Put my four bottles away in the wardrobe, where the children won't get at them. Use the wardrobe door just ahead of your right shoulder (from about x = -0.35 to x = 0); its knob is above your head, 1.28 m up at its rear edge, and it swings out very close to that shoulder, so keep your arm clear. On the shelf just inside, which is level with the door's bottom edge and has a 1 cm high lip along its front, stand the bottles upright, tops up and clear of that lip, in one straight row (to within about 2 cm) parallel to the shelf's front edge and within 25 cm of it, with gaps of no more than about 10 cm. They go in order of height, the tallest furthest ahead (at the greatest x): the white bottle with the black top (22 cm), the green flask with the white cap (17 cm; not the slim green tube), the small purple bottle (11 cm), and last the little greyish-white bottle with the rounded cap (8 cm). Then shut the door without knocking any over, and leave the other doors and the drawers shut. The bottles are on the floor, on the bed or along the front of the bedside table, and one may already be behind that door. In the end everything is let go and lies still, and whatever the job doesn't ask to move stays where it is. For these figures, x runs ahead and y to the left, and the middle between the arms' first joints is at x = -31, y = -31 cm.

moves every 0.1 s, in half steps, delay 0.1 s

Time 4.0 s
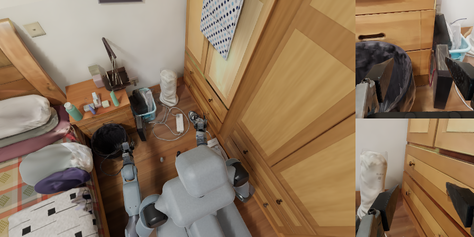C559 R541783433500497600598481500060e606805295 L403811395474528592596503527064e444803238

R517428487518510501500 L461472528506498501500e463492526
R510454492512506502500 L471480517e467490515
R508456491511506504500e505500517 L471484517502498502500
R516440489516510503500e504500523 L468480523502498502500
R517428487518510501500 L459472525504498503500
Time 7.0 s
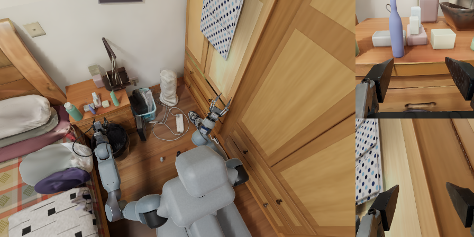C559 R572699409550432553581517444060e593808328 L356780422464518592593501537064e416790271

R521456481513508504500 L487492506502498500500
R526446476515512505500 L487494506
R532434467519514505500 L486492508
R522456479511510504500 L491492507e487486504
R522458479511510504500e473494528 L491494507500500498500e486484502
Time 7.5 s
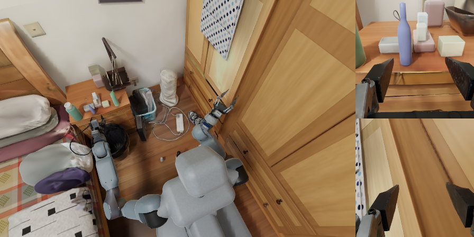C559 R577686404557428540576526440060e588806338 L353778424463517592593501537064e414788273

R525446472515512505500e469490537 L485494505
R530438467519512507500 L483490505
R522458479513508504500 L489492504
R522458479511510504500 L489494504500498500500
R526448470515512507500 L489494506
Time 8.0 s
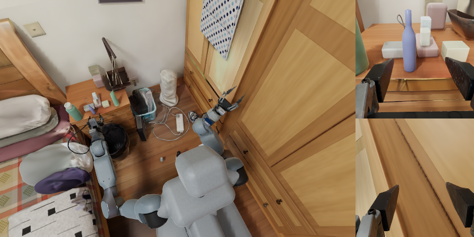C559 R582676398562426527570536438060e583803346 L351776425463517591593500538064e412786274

R529438462519512507500 L484492507
R520458477511508504500 L491496507e487486504
R522458477511510504500 L491496505498498500500e487486502
R526448470515512507500 L485492505
R531438463517514507500 L484488507
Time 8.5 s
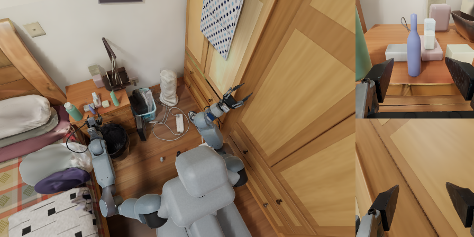C559 R587662390567427510562548438060e579796358 L348774426462517591592500539064e410783276

R521458475511508506500 L489494504
R521460473511508506500e478472535 L494500501
R526450468513510506500
R533442463515512509500
R523460474511508506500
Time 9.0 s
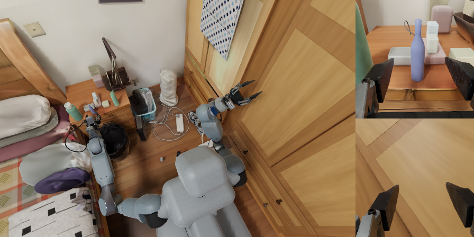C559 R593649382571430496554558439060e574786369 L346773427462517591592500539064e409782277

R521460473511508504500 Le491490492
R524450466511512506500 Le489490492
R532442459515512509500
R523462474509508506500
R521462473509508506500
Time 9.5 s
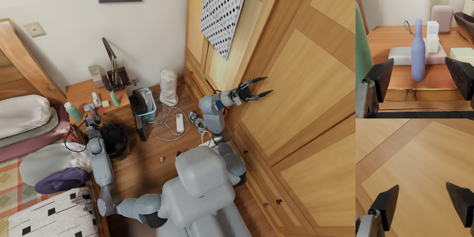C559 R598638374573434484547566441060e572774379 L346773427462517591592500539064e408781277

R524452466511510506500
R532442459513510508500
R523462472507508505500e482456523
R521462471507508505500e480456521
R526454468509508508500 Le491490492
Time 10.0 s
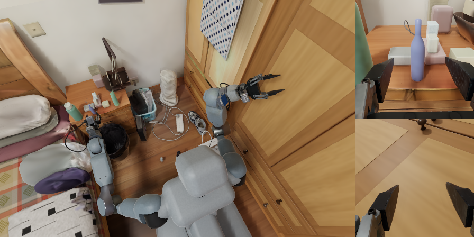C559 R602627367574439473540572444060e570762386 L346773427462517591592500539064e408781276

R532446457513510508500 Le491490492
R523464472507506505500
R523462472507506505500
R527454464509508508500
R530448458509510508500
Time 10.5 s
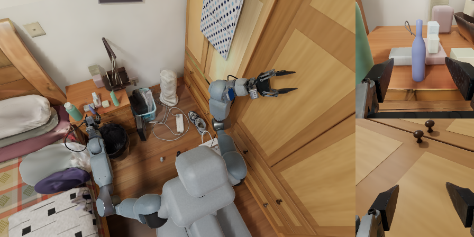C559 R608616358575445464532579448060e568748391 L346773427462517591592500539064e407780276

R521462471505506505500e486452510
R518470477503504505500e483460505
R518474479505504505500
R520476477505504505500
R515480482 Le493490495
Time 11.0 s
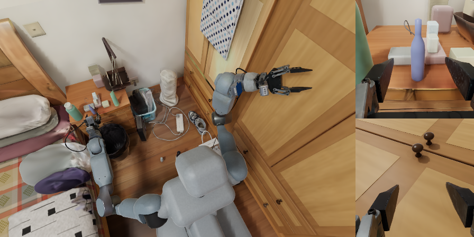C559 R612607351575450458527582450060e566737393 L346773427462517591592500539064e407779276

R513484486502504502500 Le491490494
R510486488
R510488492502502502500e490482500
R508488489e486482500
R511490494502502502500
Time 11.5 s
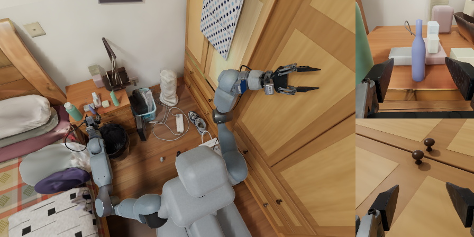C559 R614604348575451455525583451060e566732394 L346773427462517591592500539064e406779275

R512490492
R509494495
R507498497
R504500499
R504500499
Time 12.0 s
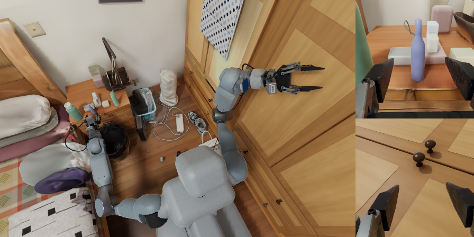C559 R615602347575452454524584451060e566729394 L346773427462517591592500539064e406778275

R504502499
hold
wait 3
R519482483502500502500
R536466468504502503500
R541464460506502503500
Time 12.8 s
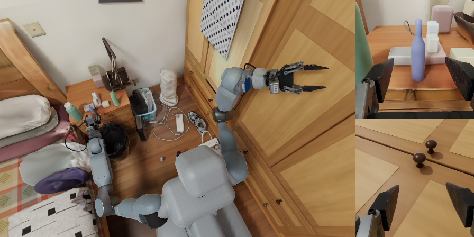C559 R618599344575453453523585452060e567725394 L346773427462517591592500539064e406778275

R541464464503502505500
R545462463503502505500
R540468466
R540472470e501460496 L489508527
R542472471502502502500e499460494 L479516553
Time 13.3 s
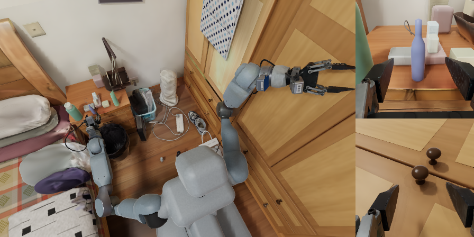C559 R628591335575455451520586453060e570713393 L345773428461517591592501539064e406778278

R546476469 L479522563
R536478478 L482518546
R527484482 L484512532
R514492492500500500460 L491508517500500500460
R505498497500500500460 L501504508500500500460
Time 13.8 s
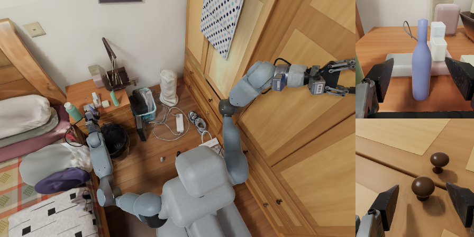C559 R636586330575457450518587453050e572707392 L340776438461517591592500539053e407776288

R500498500500500500460e490498500 L504504503500500500460
R500500500500500500469e490498500 L506502503500500500466
R500500500500500500471 L504502503500500500477
R500500500500500500471 L506502503500500500477
R500500500500500500471 L504502501500500500477
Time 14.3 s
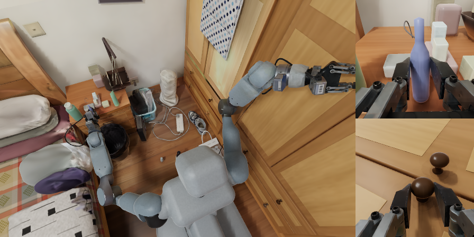C559 R636586330575457450519586453029e571707392 L341776439461517591592500540024e407775289

R471500491500510500490 L502482500
R440500482500520500490 L500460500
R436500481500520498490 L498454500
R438498485500518498490 L496436499
R439500487502518498490 L496428497
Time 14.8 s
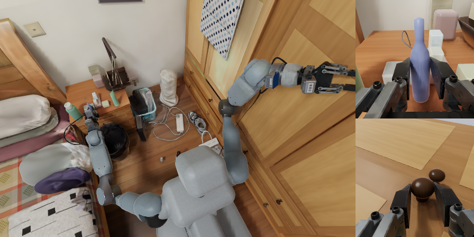C559 R627586327569457442512586451029e572708392 L342770439461518590592500539024e406774289

R429500488502522498490 L496410499
R424500491500522498490e492508501 L494440499
R418500494500524498490e489508502 L496474499
R432500496500518498490 L496498497
R433500501500518498490 L496500497
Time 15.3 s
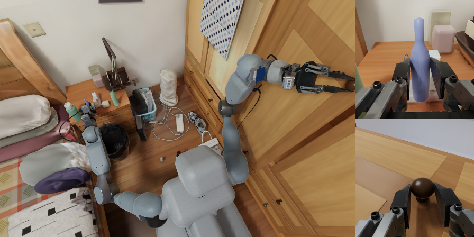C559 R611586324557457430503586450029e572709392 L341759439461517591592500539024e404771290

R433500503500520498490 L496500497e492490490
R433500503500520498490 Le490488490
R459500503500510498490 L498496500
R465500504500508498490e486502500
R462500506500508498490e484504501
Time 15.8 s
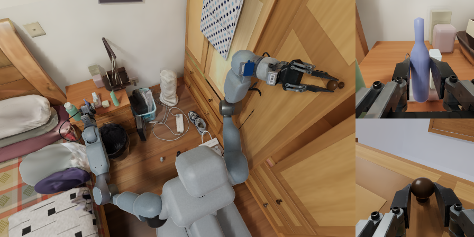C559 R600586325547457423496586450029e572709392 L341759439461517590592501540024e403770289

R464500506500508498490
R473500505500506498490
R473500505
R475500506500504498490
R475500504500506498490 Le491490492
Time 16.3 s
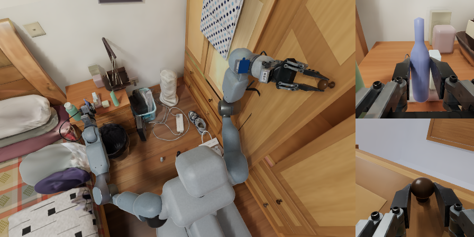C559 R595586325543457420494586450029e570710392 L341759439461517591592500539024e403769289

R473500505500506498490 Le491490492
R475500504e486504500
R481500503e486504500
R489500502
R496500501
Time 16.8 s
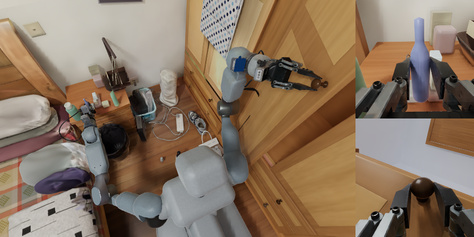C559 R591586326540457419493586450029e569710392 L341759439461517590592501540024e402768289

R496500501
R496500501
R496500501
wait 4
R492506509500500500526 L530508501500510500490
R489512518502500500526 L560516502500518502490
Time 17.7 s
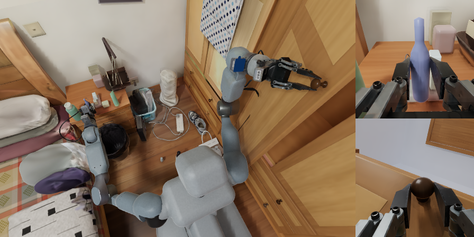C559 R591586326540457419493587451030e569710393 L342759439462517591592500538024e402768288

R488512520502500500523 L559520502499516504490
R484516534498500500508 L557522502500516502490
R477528549496500499500 L559520500500516502490
R476532559494500499500 L559522498498516502490
R480538555492500499500 L563522499498518502490
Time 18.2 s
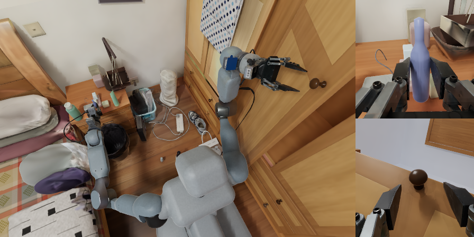C559 R585593336540456419494587450054e567717393 L357763439476516596597503524024e401770283

R485546552490500500500 L561520498498516502490
R490550547491500503500 L559522498498516502490
R493554541492502501500 L561522498500516502490
R495556540488502500500 L559524498500516502490
R497558538487502502500e497576493 L561524500498516502490
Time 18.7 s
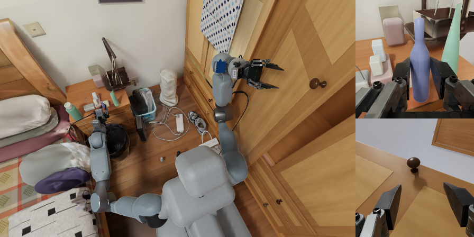C559 R581604347539450423495583444054e567731393 L370766439488516598599504511024e401771279

R498560536488500500460e494580489 L559524500497514504490
R502562537486500500460 L559524498499514504490
R500560533486502500460 L559526498498516502490
R501562531486502500475 L559528500498516502490
R501564529484502499488 L557524500500514502490
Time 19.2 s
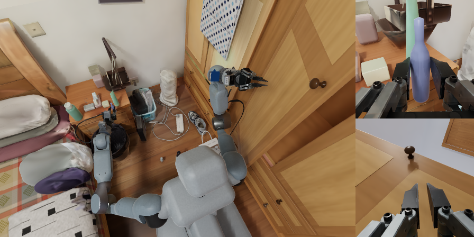C559 R579621357538440429495575434000e569754389 L386771439502517599600507497024e402772277

R501562529484502499500e502584466 L559528500498514502490
R503564527484502499500e499584461 L561530500498514502490
R505566529482502499500 L563528499500514502490
R503564527482504499500 L563530499500514502490
R502564525482504499500 L561530498500514500490
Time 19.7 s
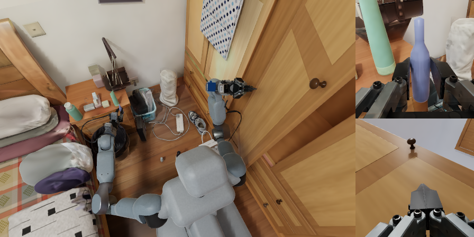C559 R578635364536430438496565424000e571772380 L398777439512517598599509487024e402773276

R502566523480502499500e506578440 L563528497500514500490
R502564523480502499500e503574438 L562530494498514502490
R504566523480502501500 L562528493498516500490
R504566523478504500500 L561528490500514500490e513518498
R502566521478504500500 L559530490500514500490e514520498
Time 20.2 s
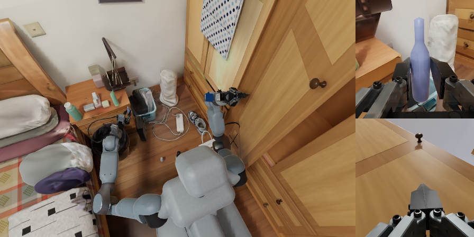C559 R578654371534419452495550413000e574792363 L413783438524517595596510474024e403775276

R503566519478504500500 L561528488498514500490
R501568518478502500500 L557524488498514500490
R501566518477502502500 L559526486500514500490
R501566518477502502500 L560528484500514500490
R501568516475502502500 L562528480498514500490
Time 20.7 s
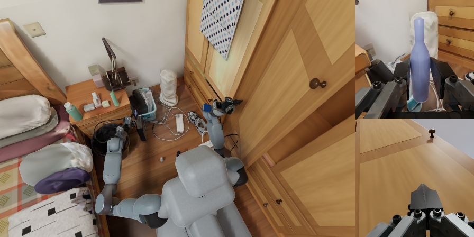C559 R577669376533412467494533406000e578804345 L425788435534518592593510464024e405778275

R503568517475502502500 L558526480498514500490
R504568515478500500500 L558524480498514500490
R504570515476498498500 L559526478498514498490
R504568515476498498500 L559524478498514498490
R505568515476498496500 L557526475498514500490
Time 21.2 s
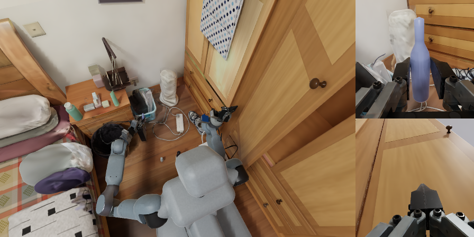C559 R577689381533406488496511401000e582811320 L440794430546518587587509452024e406779273

R505568515475496492500 L559524474498514500490
R505566515477496490500 L557524473498514498490
R506566513477496490500 L558524469498514498490
R506570513476496488500 L558524467498514498490
R506564511476496488500e560478425 L554522469498514500490
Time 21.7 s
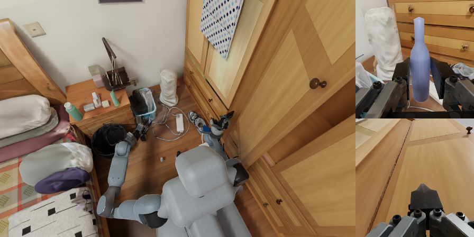C559 R577707385525404510501490401000e591810298 L453799423556518581581508442024e407781272

R508562512476496488500e563472430 L552522468498512500490
R505566509476494488500 L554522467498514498490e512516490
R505564509478496488500 L552524466498514498490e514516492
R507564507478498488500 L550518470498512498490
R509570508476498488500 L552518466498512498490
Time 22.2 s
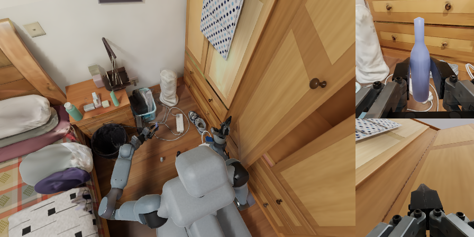C559 R578722387516406529503472404000e602804282 L464804417563519575575507435024e408783270

R509570506476498488500 L553520465498514498490
R510568504475500490500e541456448 L553522463498514498490
R510570502475500490500e541456452 L553518465498514498490
R506570501475498490500 L553518463498514498490
R506574499475498490500 L551516464498512498490
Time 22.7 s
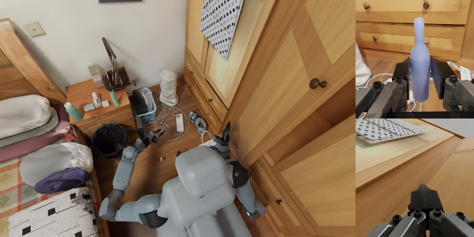C559 R581740388507413548501452412000e610794268 L475808408572519567568505427024e409784268

R509574495477500490500 L549518464496512497490
R511572496477500492500 L549516464498512498490
R514570492477502492500 L544514467498512498490
R514572488477502492500 L544514467498512498490
R516570489477502492500e521460473 L540514468498510498490
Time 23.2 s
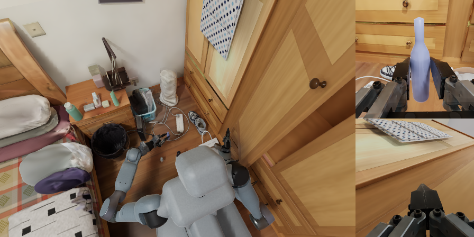C559 R583758386500424565497435424000e615784258 L486811401578518560560504420024e410785267

R521568485479502490500e523458475 L537512472498510498490
R520568481479502490500 L535512474498508498490
R521566481479502492500 L530510477498508498490e513514494
R532558477479504490500 L526508478498506498490
R541554473480504488500 L521504485498504498490
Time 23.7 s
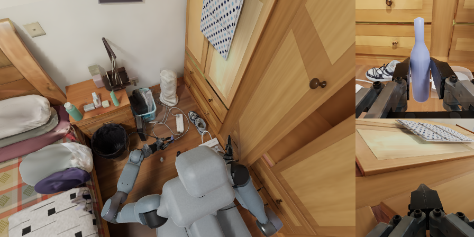C559 R589776381496438579490422438000e619772250 L494814394583518554554502416024e412786266

R545550473482506489500 L517506487
R552536470484506489500 L519506485500506500490
R559526466486506489500 L521508483498506498490
R558520467488506490500 L521506485
R560502472490506488500e519440485 L519506485498504498490
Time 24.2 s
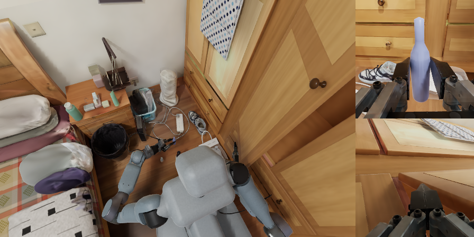C559 R600785373495450586482415450000e621760244 L497815391584518551552501414024e412787266

R564484472494506487500e520438487 L521506483500506500490
R557476477496504487500 L519506485
R535484488497504491500 L516502491500504498490
R518474499503500492500 L514502490
R513466504507498493500 L512504492
